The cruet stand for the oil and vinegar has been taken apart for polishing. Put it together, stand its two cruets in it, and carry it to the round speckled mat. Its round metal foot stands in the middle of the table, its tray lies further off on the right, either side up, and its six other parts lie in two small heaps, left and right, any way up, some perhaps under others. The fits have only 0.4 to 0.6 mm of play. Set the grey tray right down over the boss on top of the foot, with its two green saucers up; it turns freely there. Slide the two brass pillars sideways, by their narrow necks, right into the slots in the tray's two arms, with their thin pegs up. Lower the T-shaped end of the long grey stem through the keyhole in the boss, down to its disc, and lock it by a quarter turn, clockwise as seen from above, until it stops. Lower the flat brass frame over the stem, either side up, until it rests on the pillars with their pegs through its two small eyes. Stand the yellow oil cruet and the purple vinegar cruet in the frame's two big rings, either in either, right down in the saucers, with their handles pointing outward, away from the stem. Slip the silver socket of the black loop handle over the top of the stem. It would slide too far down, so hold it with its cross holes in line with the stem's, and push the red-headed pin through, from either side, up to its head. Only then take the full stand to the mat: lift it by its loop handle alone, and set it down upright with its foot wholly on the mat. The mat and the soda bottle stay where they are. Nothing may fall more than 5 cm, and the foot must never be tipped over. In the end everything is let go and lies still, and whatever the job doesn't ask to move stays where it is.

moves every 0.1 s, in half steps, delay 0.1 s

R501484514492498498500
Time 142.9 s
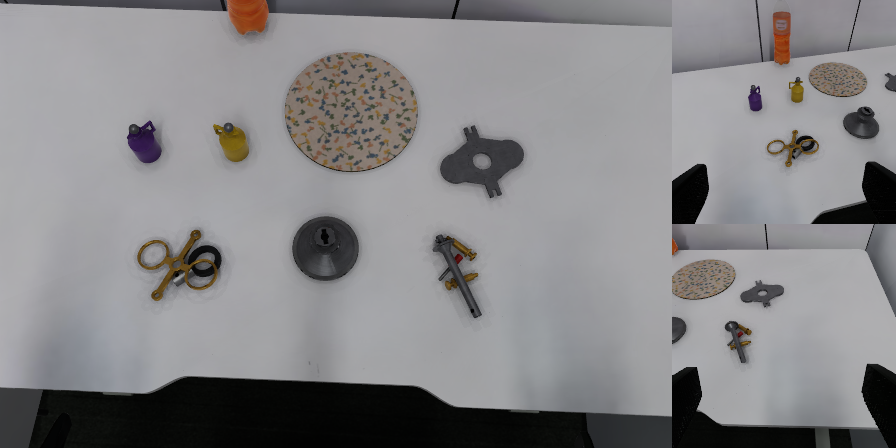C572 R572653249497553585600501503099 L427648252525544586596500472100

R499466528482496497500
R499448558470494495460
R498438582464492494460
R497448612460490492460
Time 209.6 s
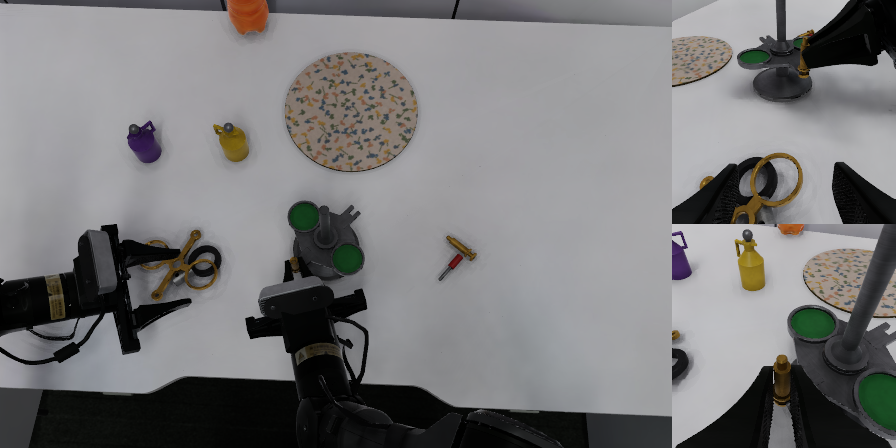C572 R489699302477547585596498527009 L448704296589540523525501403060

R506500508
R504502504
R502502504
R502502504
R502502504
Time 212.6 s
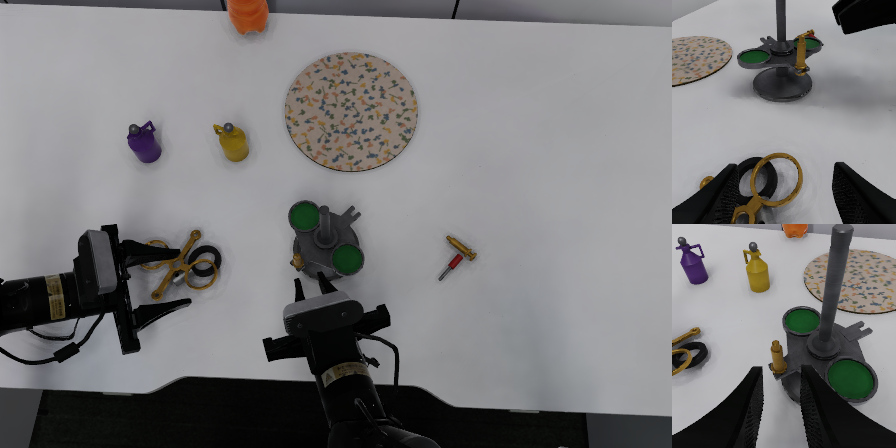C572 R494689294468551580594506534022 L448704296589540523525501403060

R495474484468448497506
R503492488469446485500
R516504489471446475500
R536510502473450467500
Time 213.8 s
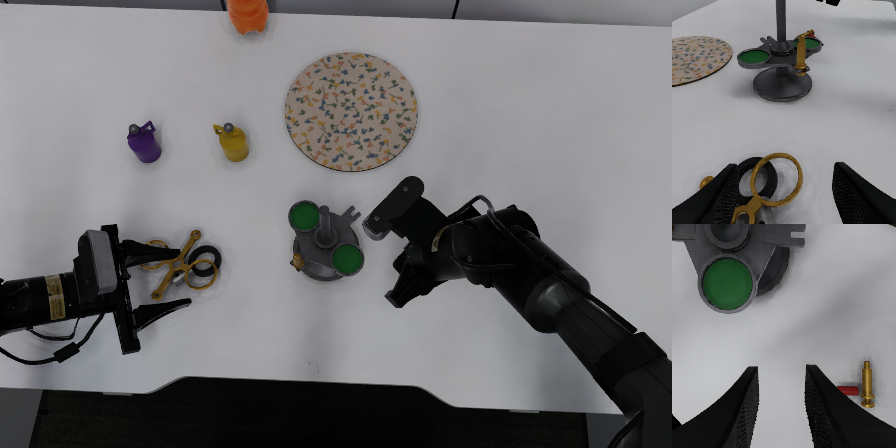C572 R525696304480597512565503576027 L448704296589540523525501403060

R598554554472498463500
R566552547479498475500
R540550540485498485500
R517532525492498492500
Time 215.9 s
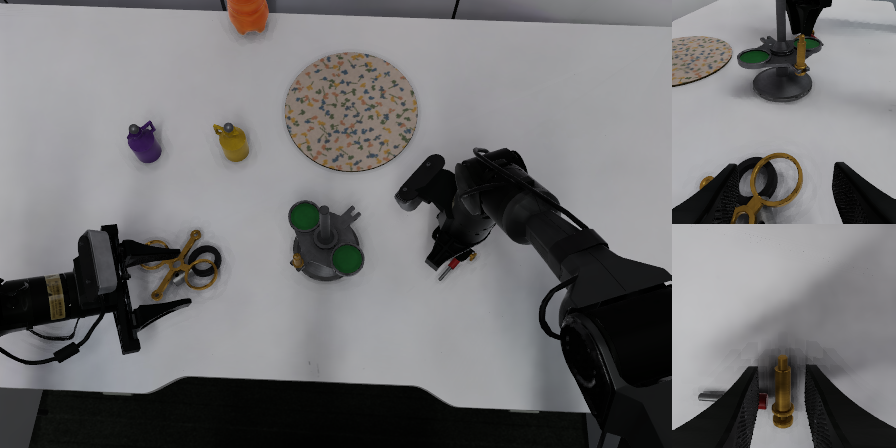C572 R542718315502600495565502576027 L448704296589540523525501403060

R502512498
R502508496500500500473
R502506496500500500473
R502506496500500500488
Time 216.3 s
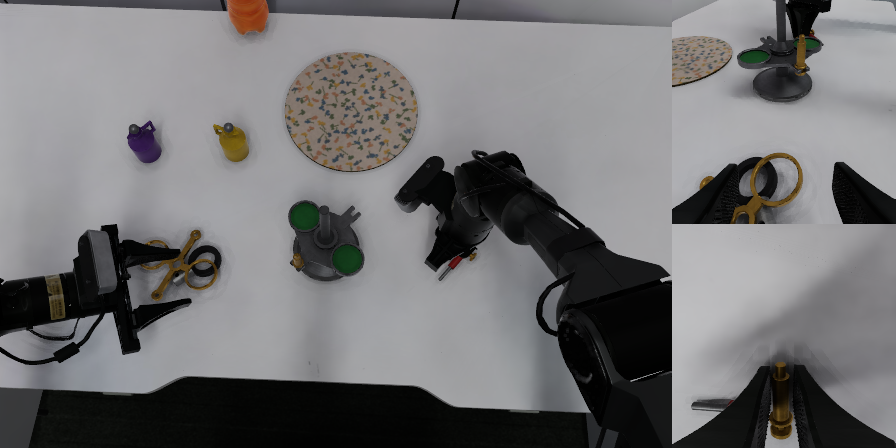C572 R542720315502600496565502576011 L448704296589540523525501403060

R502506496500500500492
R502506496500500500492
R502506496500500500492
R502488496
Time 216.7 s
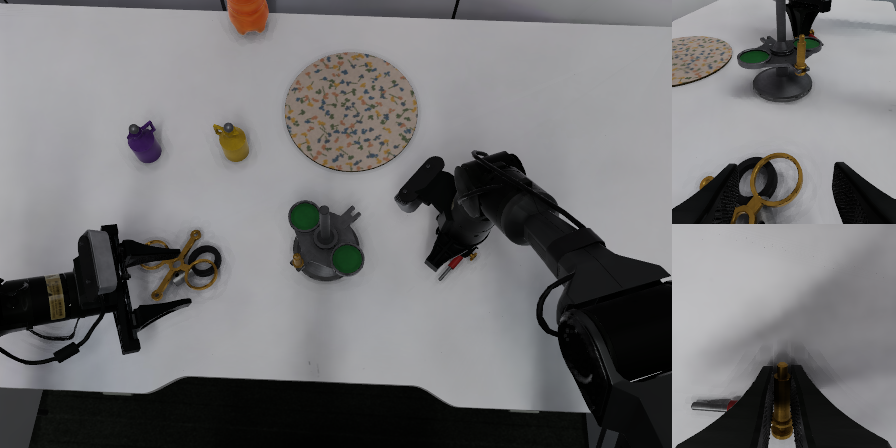C572 R542720315502600496565502576009 L448704296589540523525501403060

R502470496
R502450496
R502430498
R500440500
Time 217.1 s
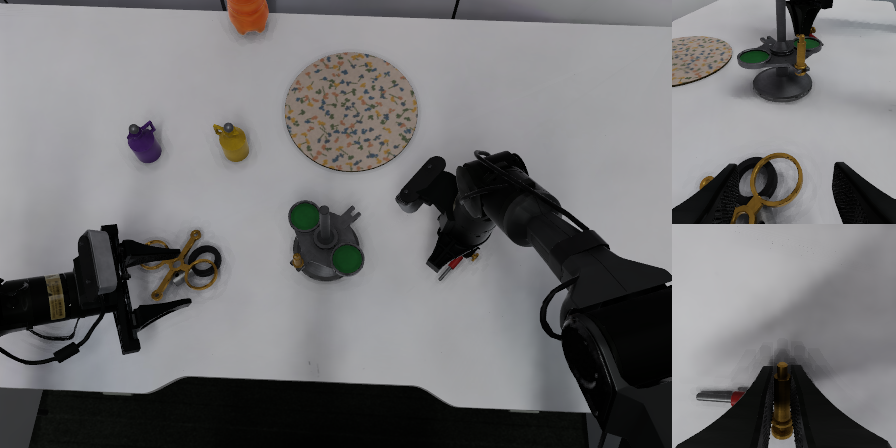C572 R542717314502600495564502576009 L448704296589540523525501403060

R498458506
R496472508
R496478510
R496478510
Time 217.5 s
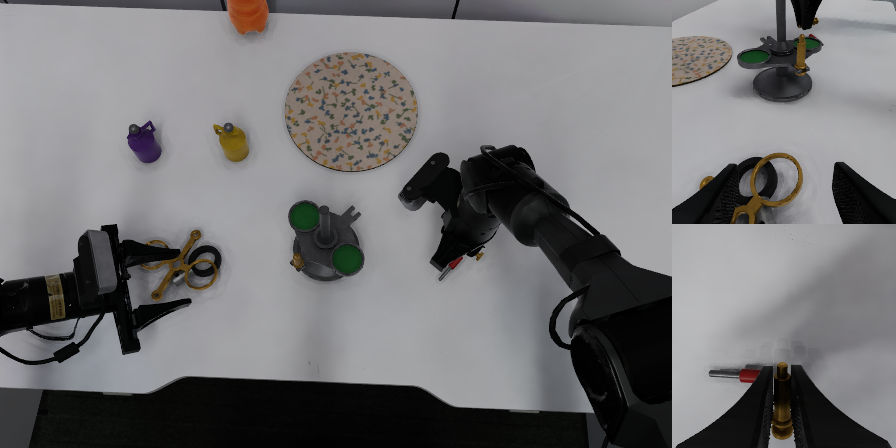C572 R543714314502600495564503576009 L448704296589540523525501403060

R496478510
R496482508
R496488504
R498494502
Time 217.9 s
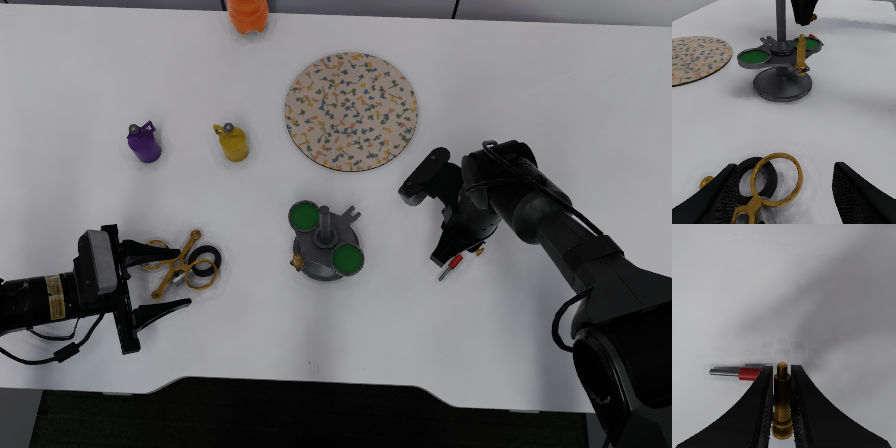C572 R543711315502600496564502576009 L448704296589540523525501403060

hold
hold
hold
R508502502500484500492
R516504503500468500492
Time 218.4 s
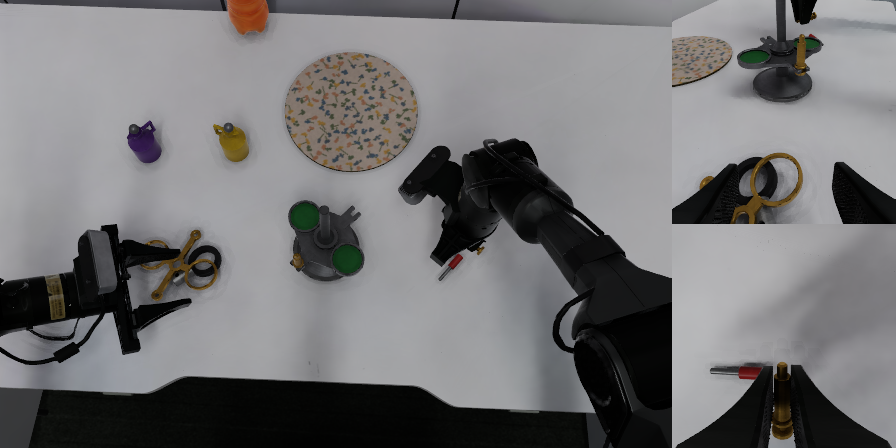C572 R543711315502600496564502577009 L448704296589540523525501403060

R528508505500446498492
R536510504500430498492
R542512504500420496492
R544516502500416496492
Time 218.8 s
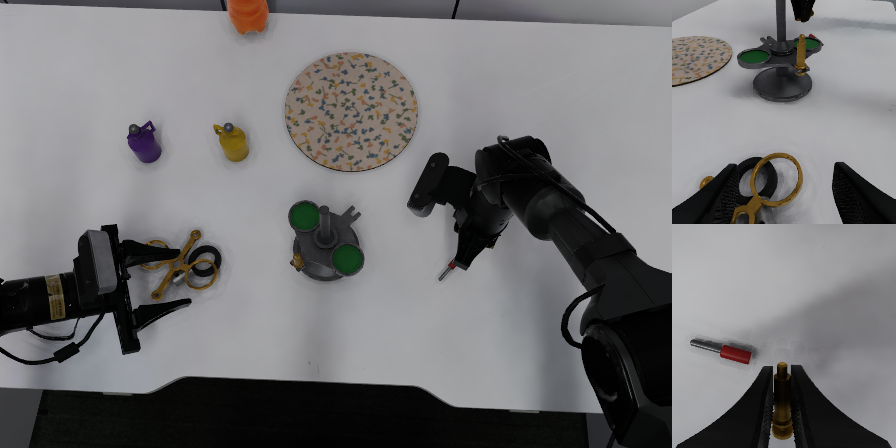C572 R546711316503600496538502592009 L448704296589540523525501403060

R544516500500418496492
R544518498500422494492
R536520496500436494492
R530520495500450496492
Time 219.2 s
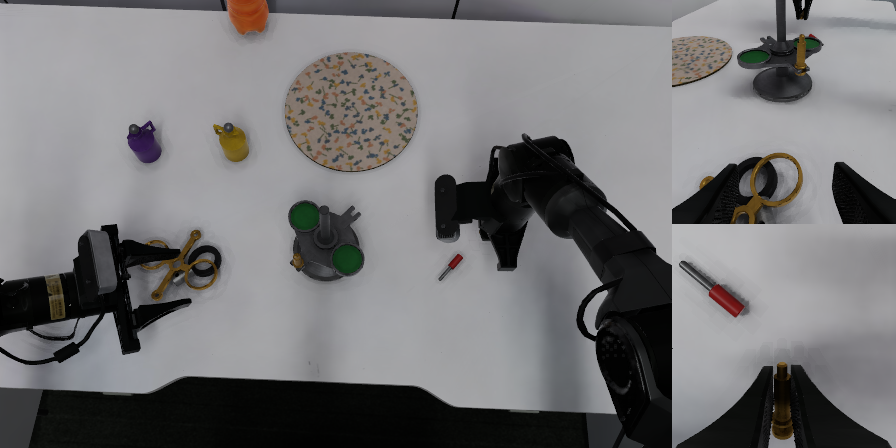C572 R551712316505600498494502600009 L448704296589540523525501403060

R518532495500470498492
R510544496498484498492
R506546494498494498492
R506544492
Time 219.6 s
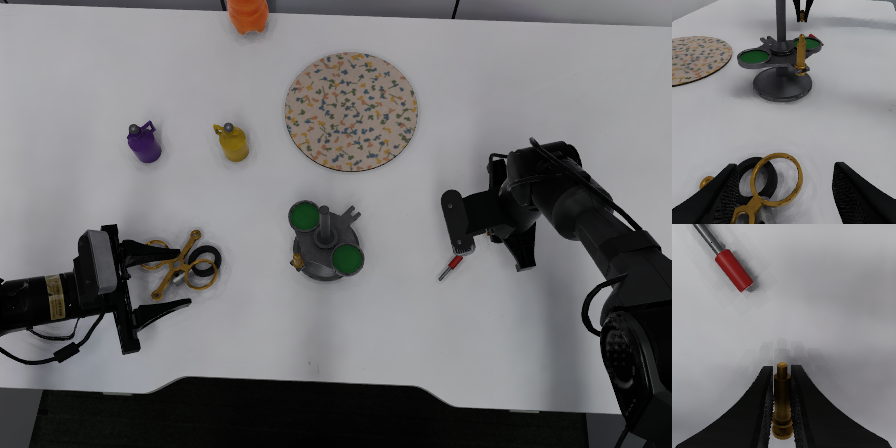C572 R553715316505600501478501597009 L448704296589540523525501403060

R506532490
R506522492
R506518492496500498514
R506516490496500498514
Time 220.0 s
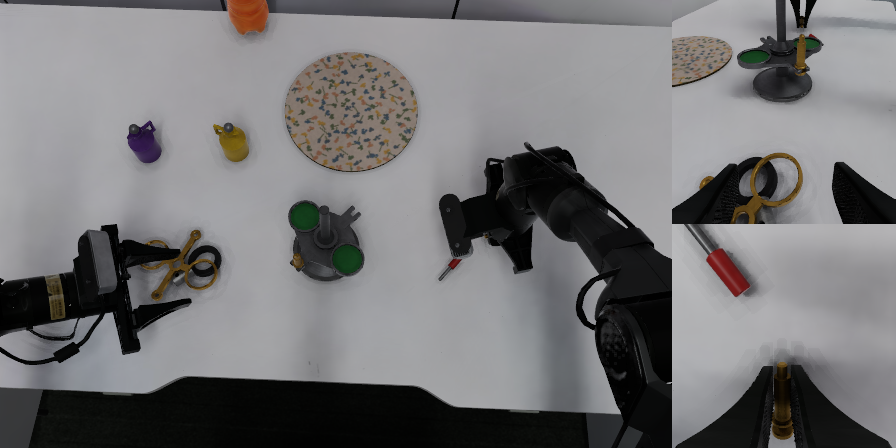C572 R553718316506600501477501597011 L448704296589540523525501403060

R506516490496500498510
R504516492
R504514492
R502510494
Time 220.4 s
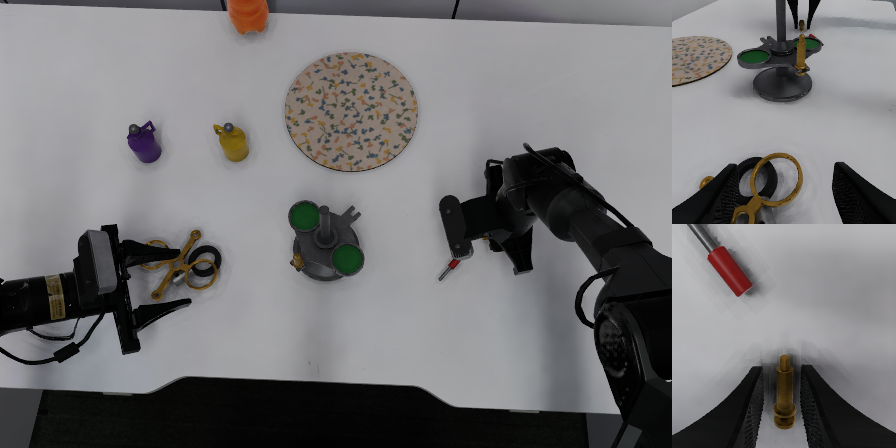C572 R553719316506600500477502597022 L448704296589540523525501403060

R502480496
R500452498
R500434500
R498426500
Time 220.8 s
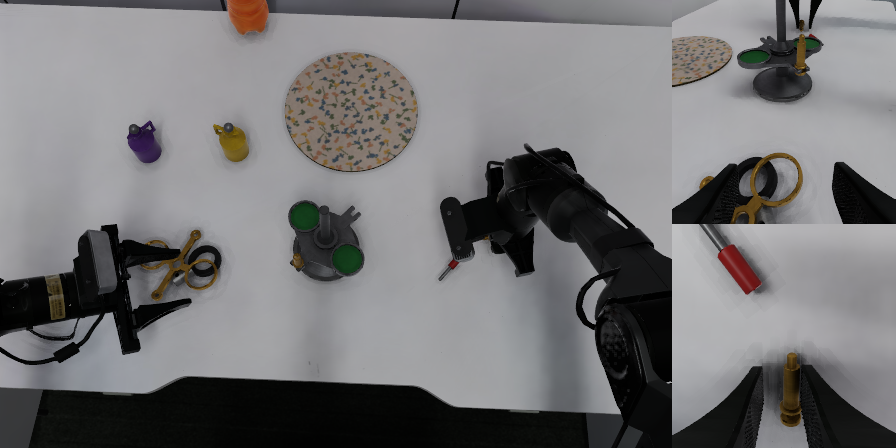C572 R553717315507600499477503597022 L448704296589540523525501403060

R496444504
R496466504
R496480504
R496484506
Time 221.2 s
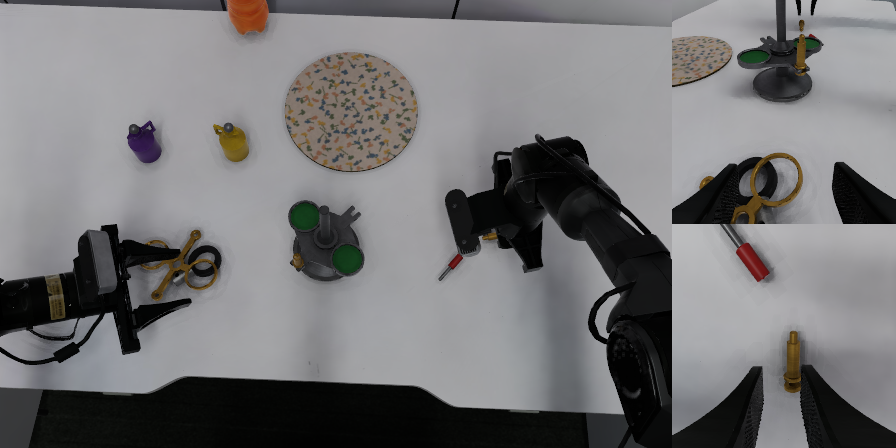C572 R554711315507600498477503597022 L448704296589540523525501403060

R494484506
R494484506
R496486506
R498492504
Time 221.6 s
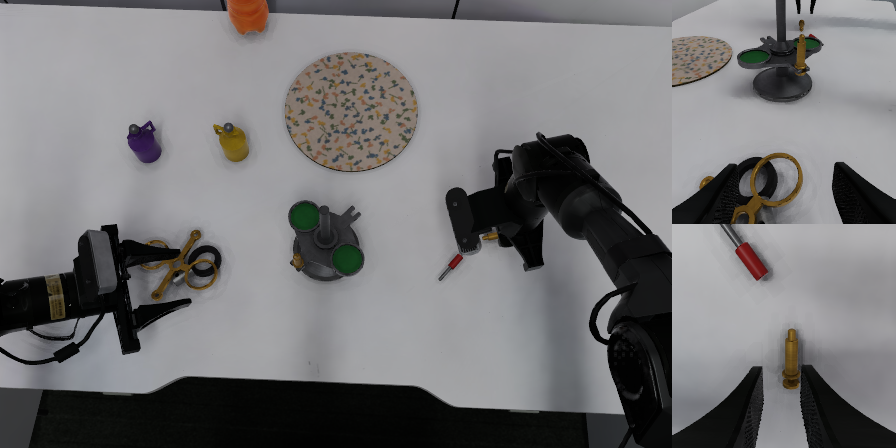C572 R554710315507600499477503597022 L448704296589540523525501403060

R498496502
hold
hold
R500504496499500488506 L505498516514504507500
R500508490497500476506 L509494532531508513500
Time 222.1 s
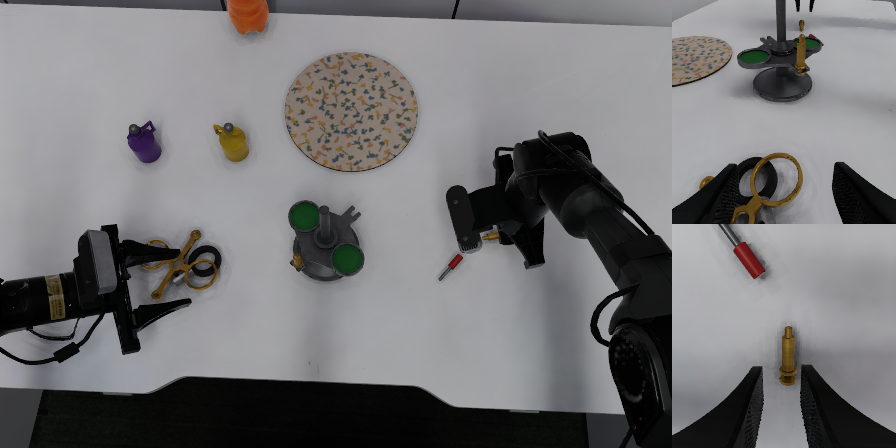C572 R554709315507600499477502597023 L448704295589540523525501403060

R502508490498502460500 L518488555553514524500
R506510494502504446500 L523480577569516531500
R506506502508504444500 L532474589580518535500
R506500510514504443500 L536470590582520534500
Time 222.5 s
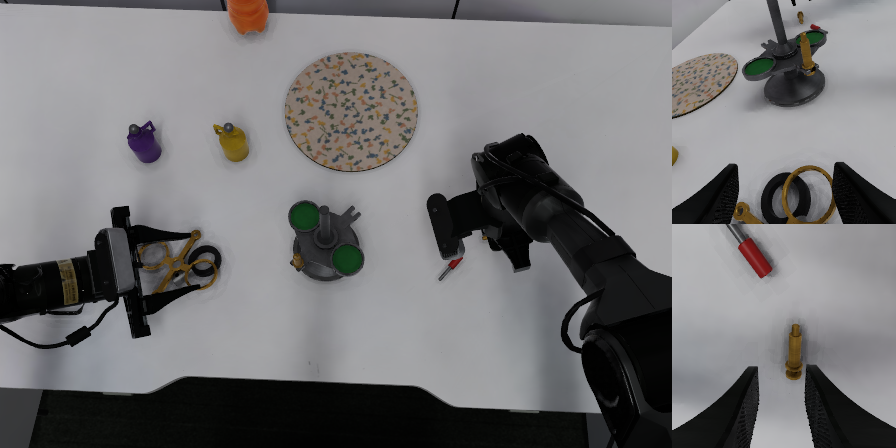C572 R553709314528596500478507597027 L451703303586544526514528405060

R505494514518502455500 L546468590584520534500
R503494516518502463500 L552466588584522534500
R503498512511500477500 L564466583582522534500
R504502506505500488500 L572468579582522534500
